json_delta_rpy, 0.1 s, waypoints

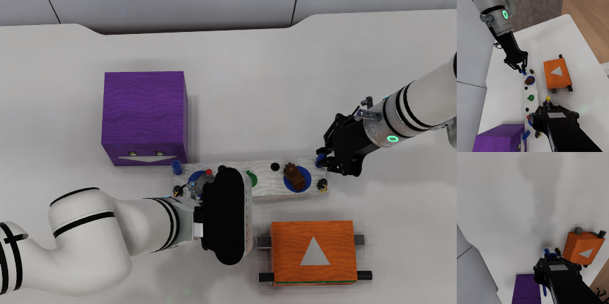R 423 -84 77, 1 42 -91, -100 3 1, 13. L 347 62 90, 22 -40 -89, -95 9 -28, 13. Camera 162 78 931, 31 -2 -95, -8 -100 0

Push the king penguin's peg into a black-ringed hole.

{"right": {"position": {"x": -0.3, "y": -0.5, "z": 0.3}, "rotation": {"roll": 0.2, "pitch": 0.0, "yaw": -0.1}, "grip": 0.00}, "left": {"position": {"x": 22.1, "y": -28.7, "z": -2.1}, "rotation": {"roll": -13.9, "pitch": 5.1, "yaw": 9.4}, "grip": 0.00}}
